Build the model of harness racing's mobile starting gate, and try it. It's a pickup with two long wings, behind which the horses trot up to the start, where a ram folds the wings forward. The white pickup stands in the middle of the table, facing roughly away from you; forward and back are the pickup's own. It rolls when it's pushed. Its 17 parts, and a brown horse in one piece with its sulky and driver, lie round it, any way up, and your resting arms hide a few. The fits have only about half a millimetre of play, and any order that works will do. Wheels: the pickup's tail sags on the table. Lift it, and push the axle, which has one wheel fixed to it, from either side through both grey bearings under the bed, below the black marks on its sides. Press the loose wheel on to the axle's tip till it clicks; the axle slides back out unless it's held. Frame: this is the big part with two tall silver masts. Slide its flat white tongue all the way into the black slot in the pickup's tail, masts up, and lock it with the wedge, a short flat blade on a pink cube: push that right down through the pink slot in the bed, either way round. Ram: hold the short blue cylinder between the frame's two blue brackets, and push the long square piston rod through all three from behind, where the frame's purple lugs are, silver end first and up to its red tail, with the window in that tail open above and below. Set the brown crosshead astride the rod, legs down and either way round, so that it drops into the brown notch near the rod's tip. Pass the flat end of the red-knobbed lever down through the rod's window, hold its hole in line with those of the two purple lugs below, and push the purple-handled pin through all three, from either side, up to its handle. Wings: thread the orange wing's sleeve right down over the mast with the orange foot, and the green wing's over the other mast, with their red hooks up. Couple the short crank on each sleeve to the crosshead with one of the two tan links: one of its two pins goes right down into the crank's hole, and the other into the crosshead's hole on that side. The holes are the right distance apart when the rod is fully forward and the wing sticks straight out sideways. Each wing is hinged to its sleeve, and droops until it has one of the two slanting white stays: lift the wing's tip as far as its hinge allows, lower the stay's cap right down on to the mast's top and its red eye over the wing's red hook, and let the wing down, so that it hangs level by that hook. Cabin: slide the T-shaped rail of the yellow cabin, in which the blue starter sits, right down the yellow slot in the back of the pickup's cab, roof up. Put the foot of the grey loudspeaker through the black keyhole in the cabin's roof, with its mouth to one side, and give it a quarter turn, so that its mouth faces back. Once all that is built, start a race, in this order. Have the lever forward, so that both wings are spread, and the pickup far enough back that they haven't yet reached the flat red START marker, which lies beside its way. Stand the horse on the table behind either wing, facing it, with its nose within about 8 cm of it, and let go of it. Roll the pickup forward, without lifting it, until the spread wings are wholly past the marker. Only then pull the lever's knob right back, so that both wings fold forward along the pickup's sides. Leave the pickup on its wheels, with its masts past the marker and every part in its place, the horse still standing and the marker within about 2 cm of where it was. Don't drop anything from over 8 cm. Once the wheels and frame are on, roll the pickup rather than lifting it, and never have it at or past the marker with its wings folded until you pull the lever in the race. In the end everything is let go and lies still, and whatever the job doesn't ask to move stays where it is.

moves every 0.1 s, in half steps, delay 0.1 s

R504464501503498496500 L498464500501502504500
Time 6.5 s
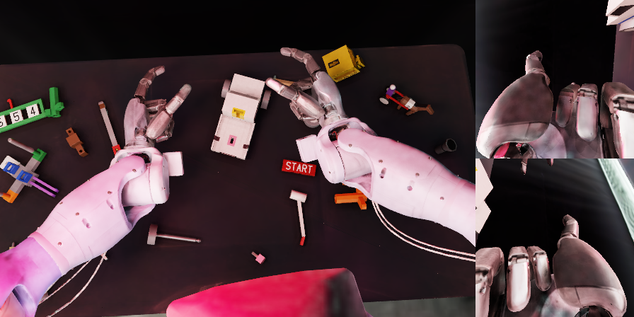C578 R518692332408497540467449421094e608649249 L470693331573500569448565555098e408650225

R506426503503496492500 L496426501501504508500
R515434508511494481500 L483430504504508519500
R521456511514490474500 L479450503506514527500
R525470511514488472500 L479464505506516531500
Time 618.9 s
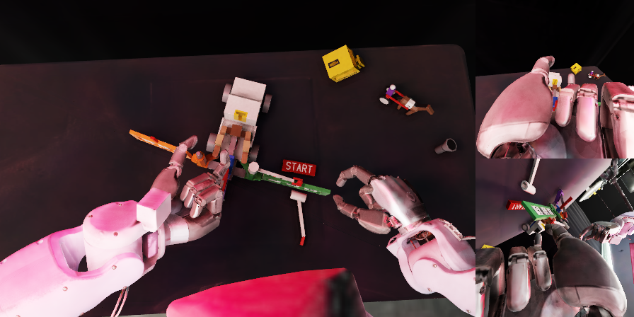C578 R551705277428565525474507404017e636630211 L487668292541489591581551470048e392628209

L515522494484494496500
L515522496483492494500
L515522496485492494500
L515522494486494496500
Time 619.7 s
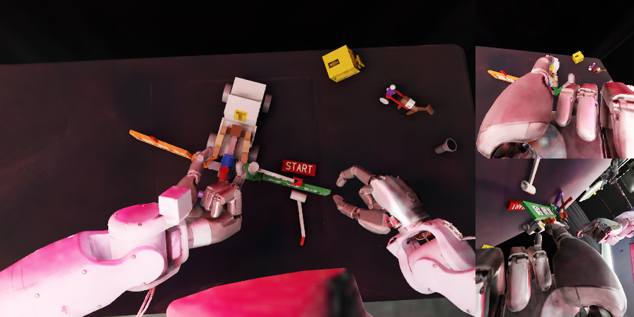C578 R551705277428565525474507404017e636630211 L493678289533508594586538467048e395632216

L517522494491498495500
L517524494491496495500
L517522492490496497500
L515524492490498497500
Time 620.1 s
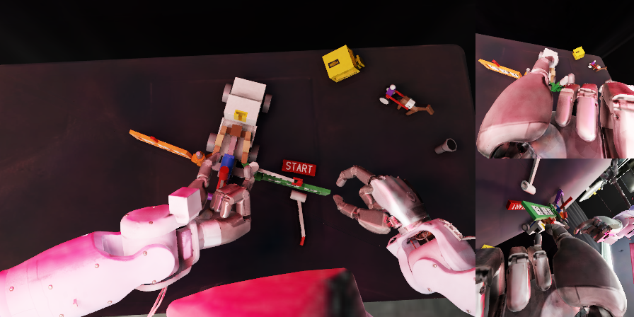C578 R551705277428565525474507404017e636630211 L496683288531514594588533466048e397635219

L515522494491498495500
L515522492491496495500
L515522492493498495500
L515524492492498497500
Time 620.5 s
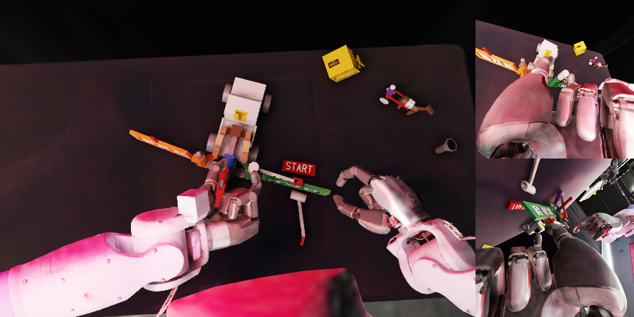C578 R551705277428565525474507404017e636630211 L499688287529519594590528466048e399638221

L517522492493498495500
L517522492493498495500
L517522492493498495500
L517522492493498495500
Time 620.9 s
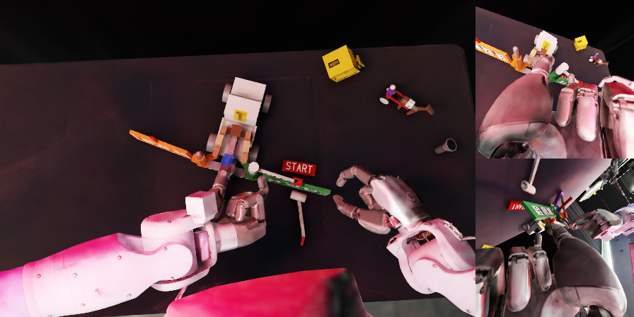C578 R551705277428565525474507404018e636630211 L503692285529523593591523466048e402640223

L515522494492498497500
L515522494492498497500
L515522492491496495500
L515522492491496495500
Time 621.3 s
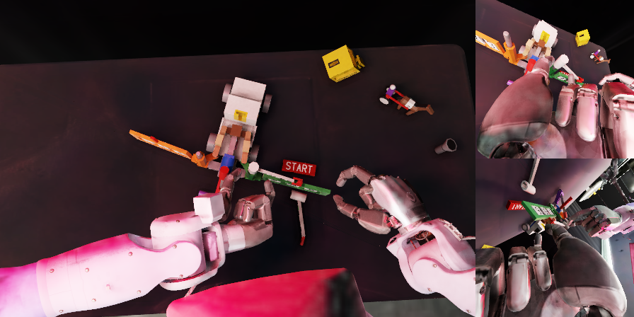C578 R551705277428565525474507404018e636630211 L506697284528528592592519466048e404643225

L517522492493498495500
L517522492493498495500
L517522492493498495500
L517522492493498495500
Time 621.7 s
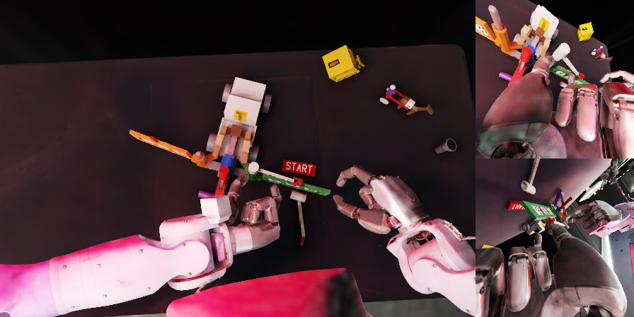C578 R551705277428565525474507404018e636630211 L509702282527532591593514467048e407647226

L515522492492498497500e511528493
L513518494492498497500e510530489
L511518493494498497500
L511516493494498497500
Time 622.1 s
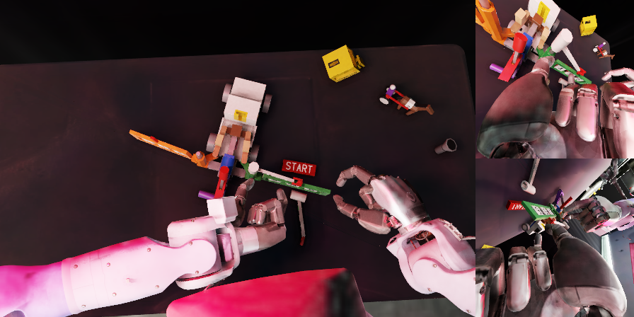C578 R551705277428565525474507404018e636630211 L512706281527536589594510468048e409652225

L511514495495498495500
L511512495
L509512495496500497500
L508510497496500497500e506520489
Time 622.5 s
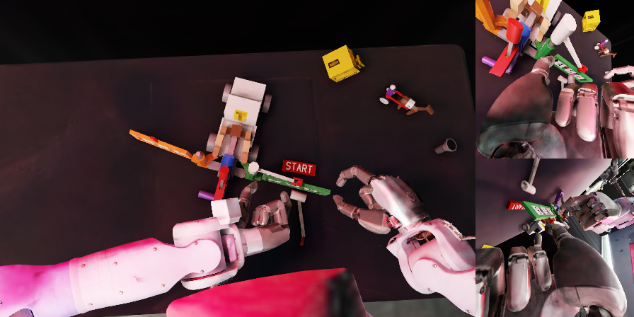C578 R551705277428565525474507404018e636630211 L514709280527538589595506468048e411654225

L506508497496498497500e506522487
L505510495
L506508497496500499500
L506508499
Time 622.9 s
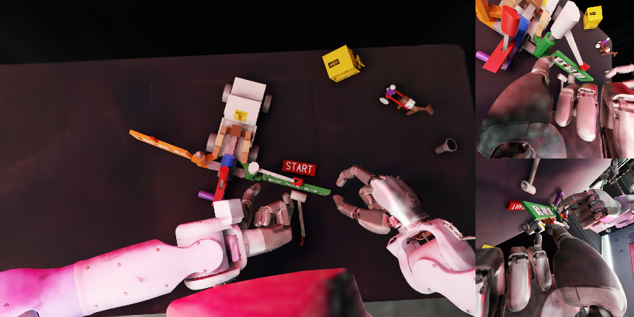C578 R551705277428565525474507404018e636630211 L516711279527539588595504469048e412657224

L504506499
L504506497498498498500e504516488
L504506497e504518486
L504506497
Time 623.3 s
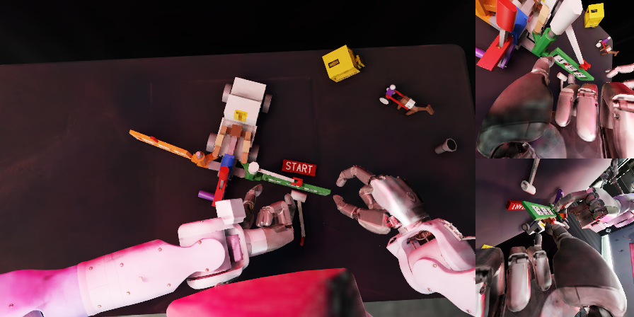C578 R551705277428565525474507404018e636630211 L516712279527540587595503469048e413659223

L504506499496500499500
L504506499
L504506497
L504506497498498498500
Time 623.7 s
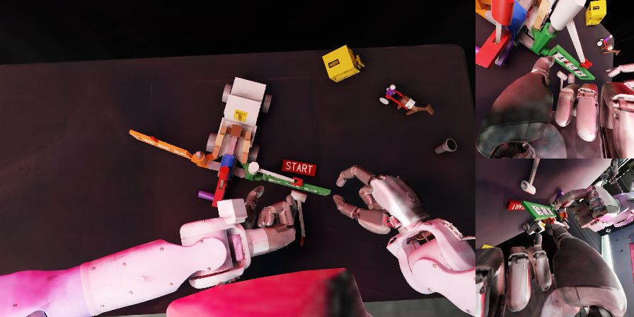C578 R551705277428565525474507404018e636630211 L517714278527542587595502469048e413660222

L504506499e504516488
L504506499e506516489
L503504496
hold
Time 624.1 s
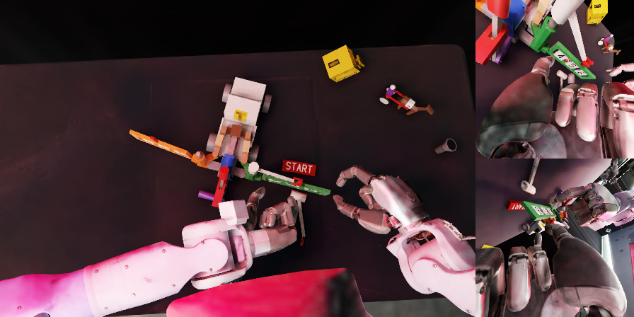C578 R551705277428565525474507404018e636630211 L518715278527542587595501470048e414662221

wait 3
L508510499496500499500
L516518498492498497500
L521518495493498495500
L519516494493498495500
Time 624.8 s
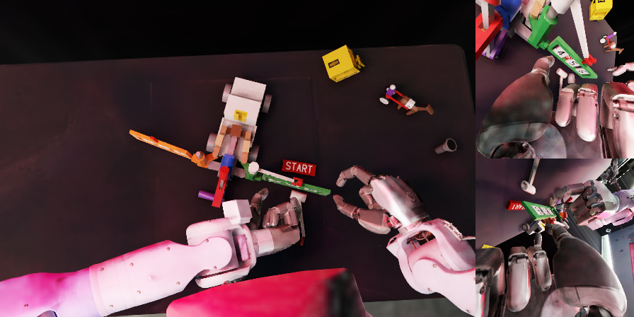C578 R551705277428565525474507404018e636630211 L520717277527545585596499471048e416664221

L510510497
L512506502e513518490
L518506504e517522490
L520508503
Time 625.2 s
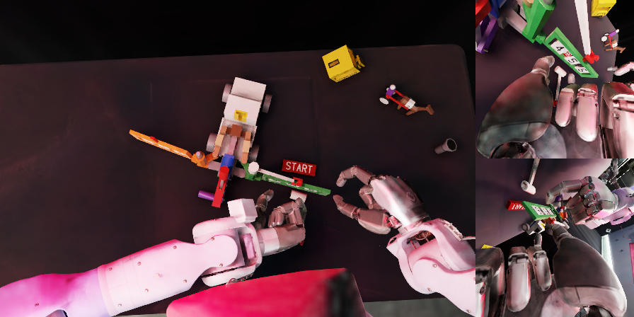C578 R551705277428565525474507404018e636630211 L523719277527546585596497472048e419667221

L516506504
L514506502
L514504502498500498500
L512504502
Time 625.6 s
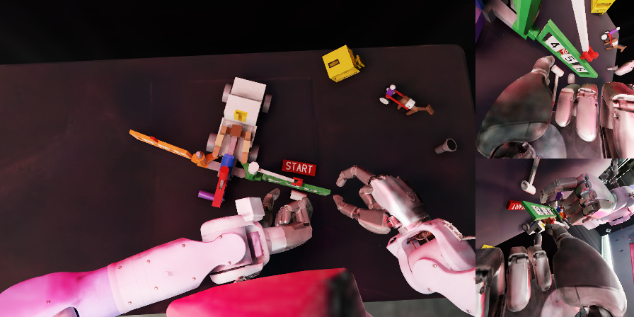C578 R551705277428565525474507404018e636630211 L527721278527546584596496472048e422669221

L512504502
L510502501e513512494
L510502503e511514491
L508504501
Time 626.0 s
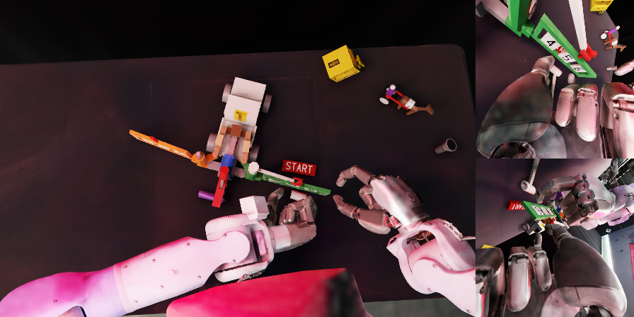C578 R551705277428565525474507404018e636630211 L529721278527547584596496472048e424670221

L508502501
L506502501498500500500
L504502501
L504504501
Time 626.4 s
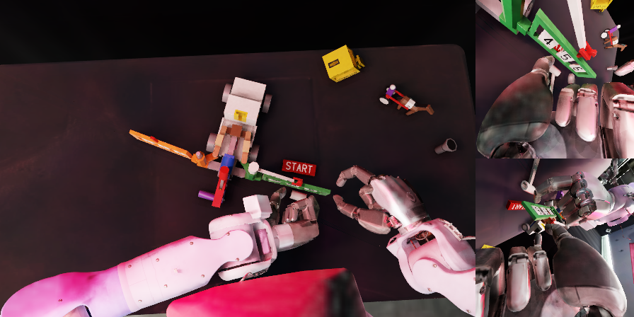C578 R551705277428565525474507404018e636630211 L530722279527547584596495472048e426671221

L504504501
L506504501
L506504501
L506504501
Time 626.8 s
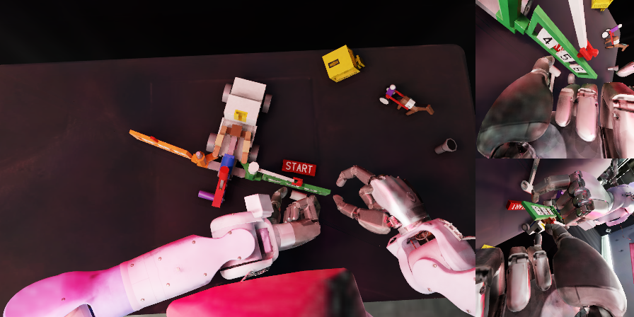C578 R551705277428565525474507404018e636630211 L531723279527547584596495472048e427672221

L506504501
L506504501e509510493
L506504501e509510493
L504504501
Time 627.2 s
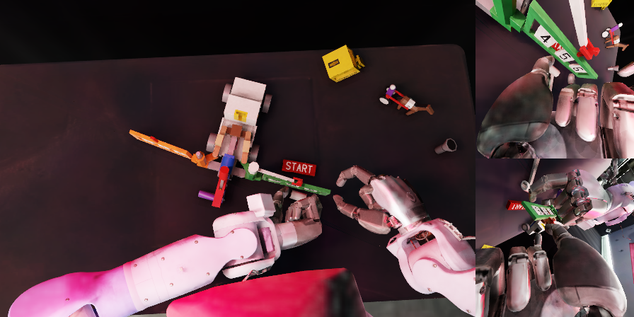C578 R551705277428565525474507404018e636630211 L532724279527547584596495472048e428673221

hold
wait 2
L500502500
L500506500
L500506500
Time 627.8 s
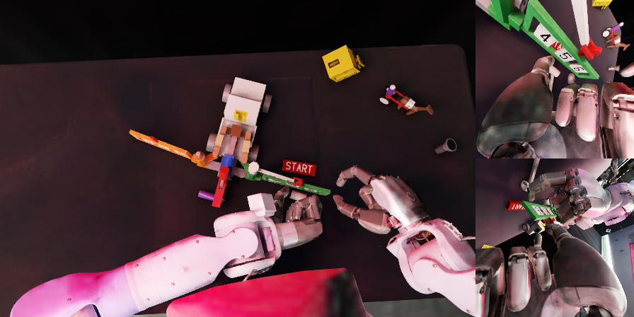C578 R551705277428565525474507404018e636630211 L532724280527547584596495472048e428673221

L500508498
L500506500
L500506500
L500506500
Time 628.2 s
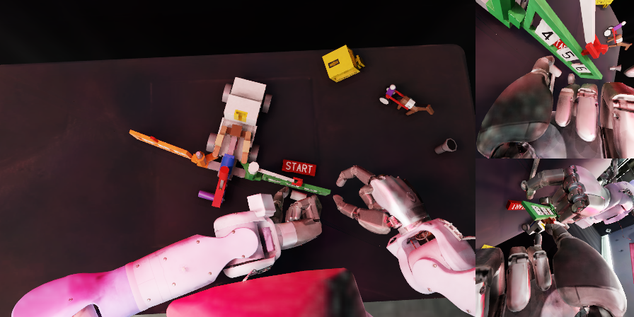C578 R551705277428565525474507404018e636630211 L532726280527547584596495472048e429674220

L500506498
L502508500
L502506500
L500506498
